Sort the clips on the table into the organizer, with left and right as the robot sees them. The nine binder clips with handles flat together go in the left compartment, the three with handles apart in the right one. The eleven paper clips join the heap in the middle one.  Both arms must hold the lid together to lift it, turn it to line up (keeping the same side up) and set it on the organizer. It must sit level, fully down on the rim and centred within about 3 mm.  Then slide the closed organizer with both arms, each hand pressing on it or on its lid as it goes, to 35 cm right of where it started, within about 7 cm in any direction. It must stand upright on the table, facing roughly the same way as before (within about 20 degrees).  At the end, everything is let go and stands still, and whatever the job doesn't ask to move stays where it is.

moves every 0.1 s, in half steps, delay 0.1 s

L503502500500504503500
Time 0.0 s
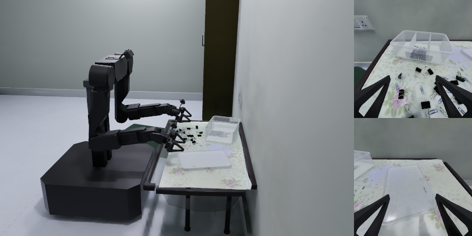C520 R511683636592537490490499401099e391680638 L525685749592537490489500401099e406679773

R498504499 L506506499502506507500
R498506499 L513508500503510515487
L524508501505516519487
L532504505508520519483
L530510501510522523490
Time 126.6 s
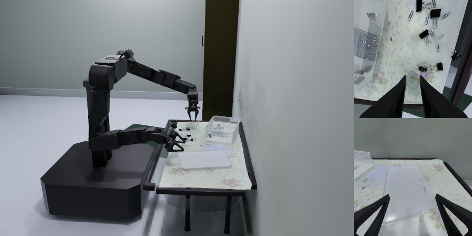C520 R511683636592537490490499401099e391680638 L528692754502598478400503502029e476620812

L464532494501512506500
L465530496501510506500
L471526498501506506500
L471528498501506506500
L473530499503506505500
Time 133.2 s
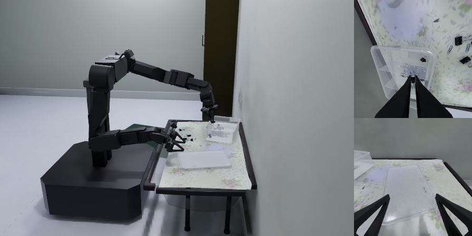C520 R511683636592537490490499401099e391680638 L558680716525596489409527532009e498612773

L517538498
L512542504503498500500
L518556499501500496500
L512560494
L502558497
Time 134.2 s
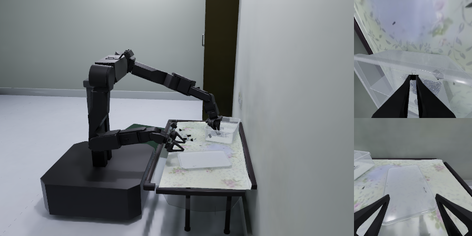C520 R511683636592537490490499401099e391680638 L567696713530595490411531533015e500614757

L486494499
L480466499
L479442511
L471428523493498502500
L461422523492496504500
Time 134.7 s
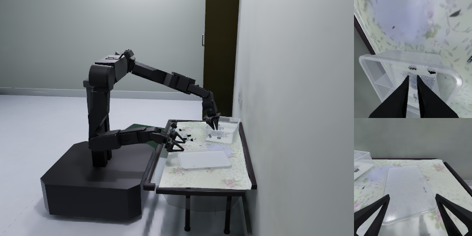C520 R511683636592537490490499401099e391680638 L562689714528596492410529534017e499614764

L448446520486494504511
L433478524483490509511e461554584
L430502531487490513507e457558573
L432506531484488513500
L438498530484486510500
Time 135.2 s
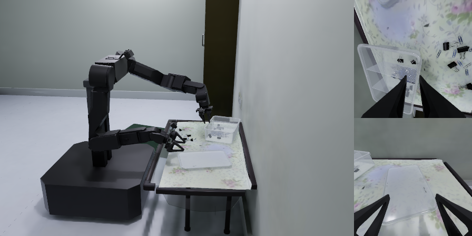C520 R511683636592537490490499401099e391680638 L548681719520597486405523523027e493621783

L435502538484486510500
L454506530492492507500
L455514528491492505500
L450514524484488508500
L432530541484486513500
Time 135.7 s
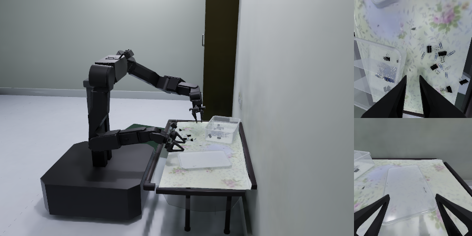C520 R511683636592537490490499401099e391680638 L535683723514596477402517510027e484628794

L454524535491490508500
L459518526491492505500
L454518522485488506500
L439532536484486510500
L451530536491490508500
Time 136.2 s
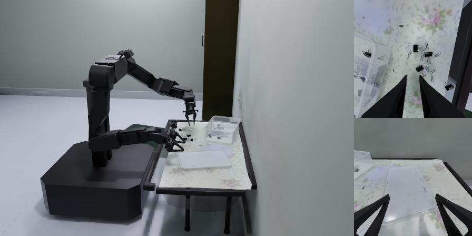C520 R511683636592537490490499401099e391680638 L523691729509594467400508498027e474634804

L465518526492492504500
L474510517489492501500
L469518526490492503500
L469520529495494503500
L479512524496496502500
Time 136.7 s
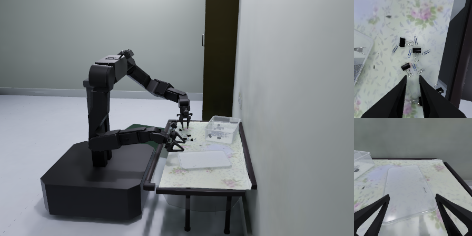C520 R511683636592537490490499401099e391680638 L514697732505591459400502491027e465638810

L488504519497496500500
L492500517
L492502517498496499500e480506512
L493504515
L489510517497496500500
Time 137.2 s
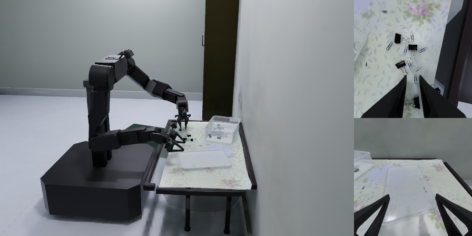C520 R511683636592537490490499401099e391680638 L511700734505590456401500489027e462640812

L490508515
L494506521
L498502519
L499498517
L500496516
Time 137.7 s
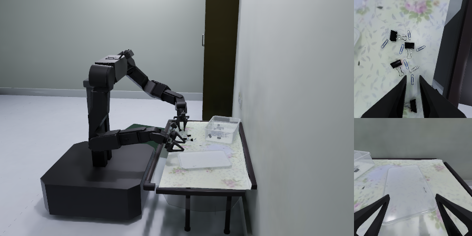C520 R511683636592537490490499401099e391680638 L509702734505589455401499488027e460641813

L500496516
L500496516
L500496516
L500498510
hold
hold
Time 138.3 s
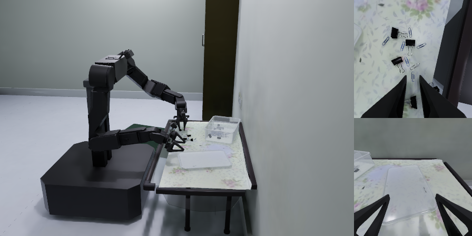C520 R511683636592537490490499401099e391680638 L509702736506589456401500488027e459641814

hold
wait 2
L500510503499498502500
L500520503
L500526503
L500524500
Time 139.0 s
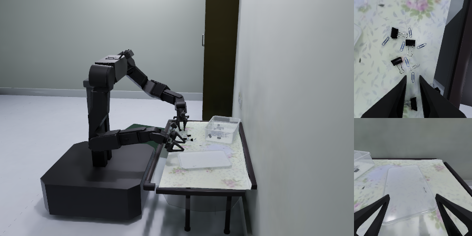C520 R511683636592537490490499401099e391680638 L509703736506589455401501487027e459641814

L500520497
L498518496
L495514493
L495508491
L494506488
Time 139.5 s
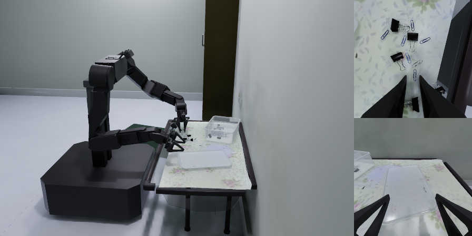C520 R511683636592537490490499401099e391680638 L510706738507589456401501486027e458641814

L496506489
L496512489
L499516489
L496516492
L495512496499498502495
L495508496500500500495
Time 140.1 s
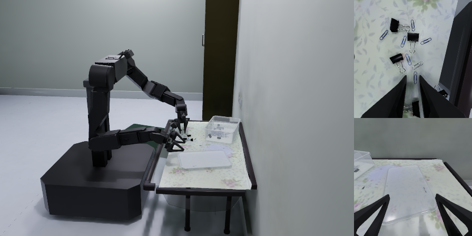C520 R511683636592537490490499401099e391680638 L510707737507589455401501486027e458642813

L495506496502500501494
L497506498502500501494
L497504495499500502494
L497504495499500502494
L497504498500500503494
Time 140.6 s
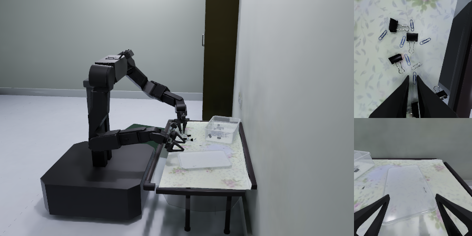C520 R511683636592537490490499401099e391680638 L510707737507589455401501486015e458642813

L497504498500500503495
L500506497500500500495
L500506497500500500495
L497504498502500501495
L497504498502500501495
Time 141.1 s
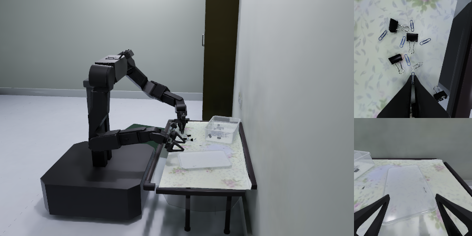C520 R511683636592537490490499401099e391680638 L510707737507589455401501486005e458642813

L497504498500500500495
L497504498499500502495
L497504498499500502507
L497504498
L497504498
L497504498
L497504498
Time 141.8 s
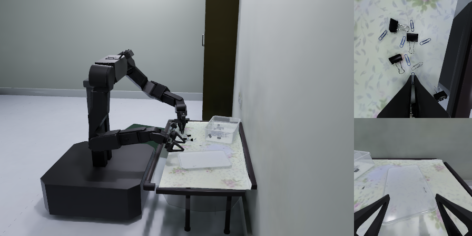C520 R511683636592537490490499401099e391680638 L510707737507589455401501486005e458642813

L497504498
L497504498
L497504498
L498492499502500501500
L501480498
L516444500507508495500
L534410502512512491500
L563374494514516483500
L578364501517518478500
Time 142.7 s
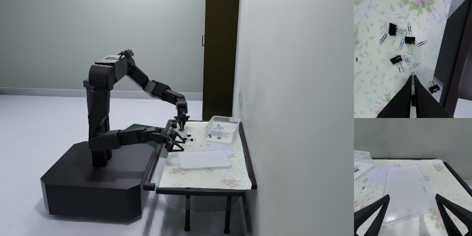C520 R511683636592537490490499401099e391680638 L511699736503592462400500490006e462639812

L582386503517520478500
L587410503516520480500
L590446502514512486500
L589470497510510487500
L586486501511508489500
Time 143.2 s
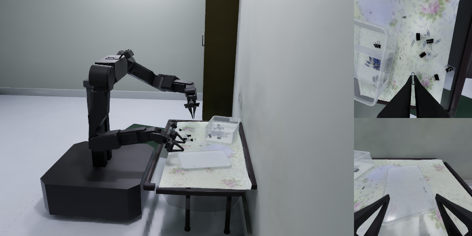C520 R511683636592537490490499401099e391680638 L530680737511596475401514508006e476627807

L559484503506502492500
L562480503505504491500
L572484506509510489500
L588480498509508489500
L562476496505504491500
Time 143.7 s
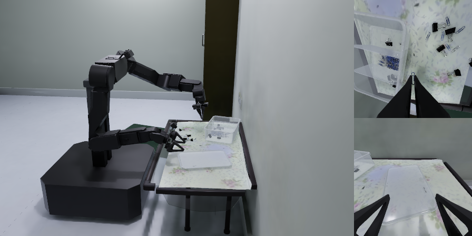C520 R511683636592537490490499401099e391680638 L545681738517597482403520517006e485623797

L560482499503504492500
L570492505507510491500
L567484496505506491500
L557496489506508489500
L549526496509510489500
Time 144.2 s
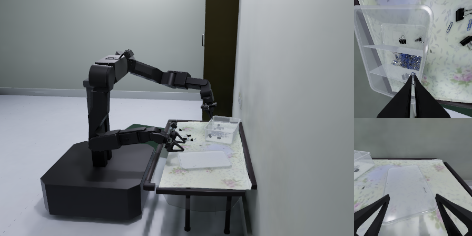C520 R511683636592537490490499401099e391680638 L560682738522596485407526526005e493617786

L537548496509508492500
L531550496507508491500
L520522501505504494500
L513518503
L518524499502502497500
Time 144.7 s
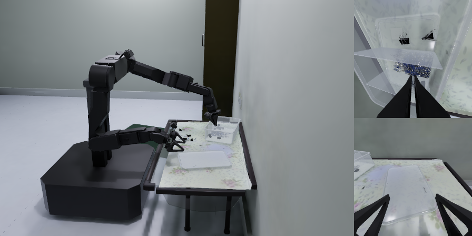C520 R511683636592537490490499401099e391680638 L566693736527595488410530533005e497616776

L515520497
L511506496
L510498503500498497514
L508496506500498497507
L503484502
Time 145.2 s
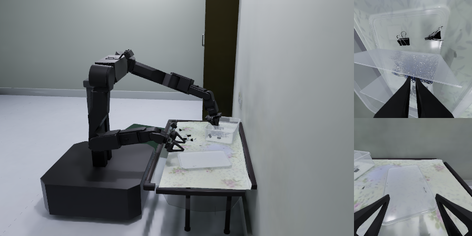C520 R511683636592537490490499401099e391680638 L568698735528595489411530533012e498616771

L499476504
L492448504496504502500
L489424511495506503500
L484406520493510502500
L482388514490514503500
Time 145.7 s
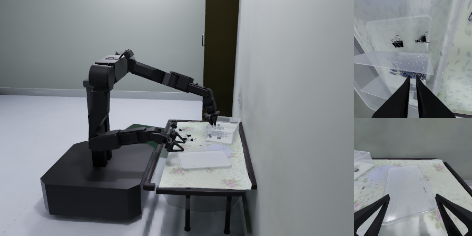C520 R511683636592537490490499401099e391680638 L562693736522597489410524537013e497615776

L469408501492518504516
L454438494492518504516
L448460492493516505508
L444480497495516506500
L433500495494516511500
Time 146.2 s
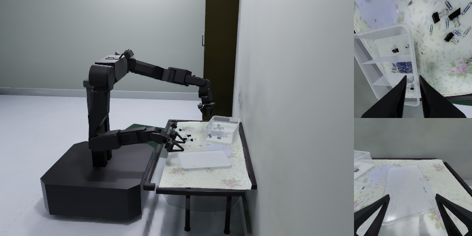C520 R511683636592537490490499401099e391680638 L551679735513598482415520548027e494610788

L424510496493518512500e484494536
L456500501496510505500e492480527
L460508515505512504500
L458506502498516506500
L444514499498518509500
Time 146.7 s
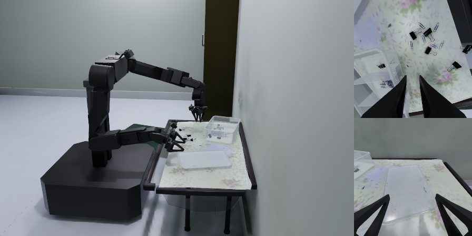C520 R511683636592537490490499401099e391680638 L535684732500597478419513557027e492611793

L459512506501512506500
L454524507501512508500e498486509
L442530505501516511500e501484506
L439528510504520511500
L468506505500512503500
